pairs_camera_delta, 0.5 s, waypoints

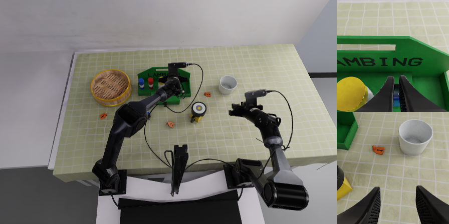R 318 -31 935, -15 -31 94, 98 -18 9, 37. L 21 -189 1088, -2 -37 93, 100 -3 1, 5. Camera 991, 0 -48 -88

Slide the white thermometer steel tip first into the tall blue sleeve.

R: position x=-10 y=-63 z=+25 rotation rx=+17.9 ry=+15.4 rz=-24.5 grip=+1 | L: position x=+1 y=-28 z=-53 rotation rx=+0.0 ry=+0.0 rz=-0.2 grip=-5
